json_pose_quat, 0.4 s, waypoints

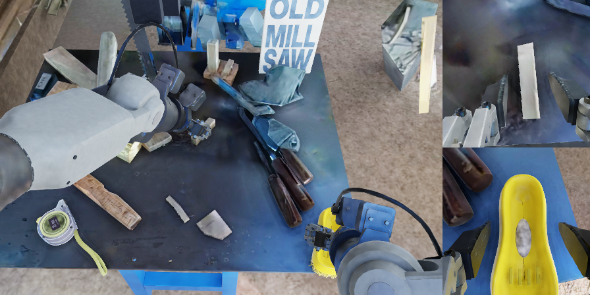R 470 -123 37, 53 -12 -84, -21 -98 1, 69. L 736 141 24, 47 -32 -82, -56 -83 0, 40. Camera 177 88 710, 59 1 -81, 1 -100 0
{"right": {"position": [0.470, -0.123, 0.037], "rotation": [0.035, 0.953, -0.098, 0.283], "gripper": 0.069}, "left": {"position": [0.736, 0.141, 0.024], "rotation": [0.086, 0.912, -0.281, 0.287], "gripper": 0.040}}

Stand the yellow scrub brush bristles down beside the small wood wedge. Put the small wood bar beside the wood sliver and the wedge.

{"right": {"position": [0.473, -0.122, 0.030], "rotation": [0.031, 0.953, -0.099, 0.283], "gripper": 0.028}, "left": {"position": [0.737, 0.141, 0.016], "gripper": 0.000}}
